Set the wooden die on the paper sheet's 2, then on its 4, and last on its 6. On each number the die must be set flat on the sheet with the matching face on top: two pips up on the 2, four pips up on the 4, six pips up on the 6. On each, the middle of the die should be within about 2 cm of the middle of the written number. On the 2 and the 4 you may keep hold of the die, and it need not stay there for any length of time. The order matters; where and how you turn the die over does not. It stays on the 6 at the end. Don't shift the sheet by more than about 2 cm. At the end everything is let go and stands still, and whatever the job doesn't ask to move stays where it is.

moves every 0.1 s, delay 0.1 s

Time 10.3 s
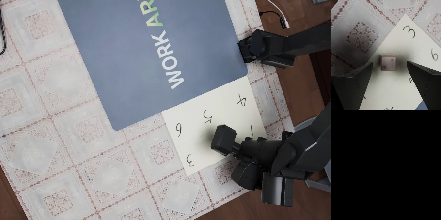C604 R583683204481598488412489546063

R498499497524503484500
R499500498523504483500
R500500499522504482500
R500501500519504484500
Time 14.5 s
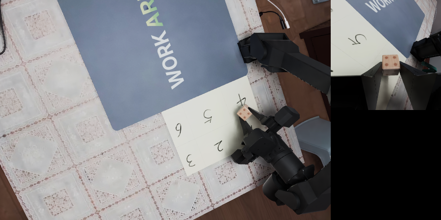C604 R595681230470570565552454573027

R506506514496506531500
R504506511496504528500
R503505509495503525500
R502504506495501519500
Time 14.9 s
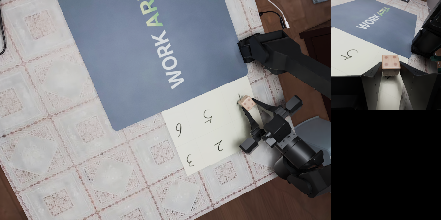C604 R597683235448556565570484569027

R501503504495501515500
R500502502497500508500
hold
hold
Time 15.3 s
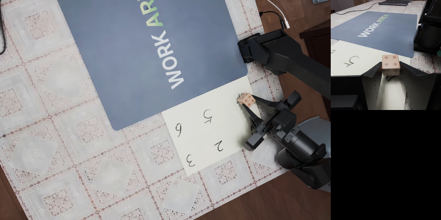C604 R597684237439549562572501569027

hold
hold
R500504500500500499500
R500508499
R500508499500501499500
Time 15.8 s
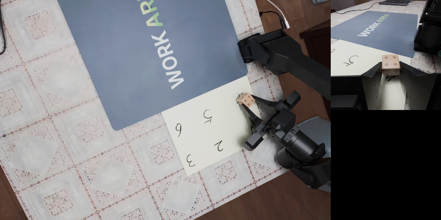C604 R597685237440550562572500570027

R500505500
R501504500
R500504500
R500502500500500500516
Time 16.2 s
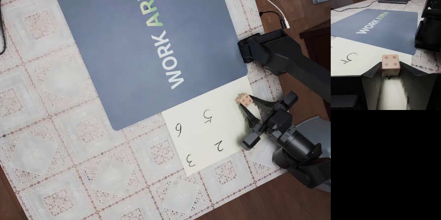C604 R597687236440550563572500569027

R500500500500500500516
R500500500500500500510
hold
hold
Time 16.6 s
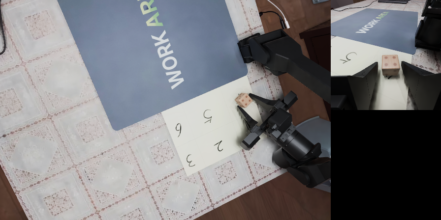C604 R597687237440550563572500569043

hold
hold
R501495500503499495512
R501490499506499490512
R501489499509498480516
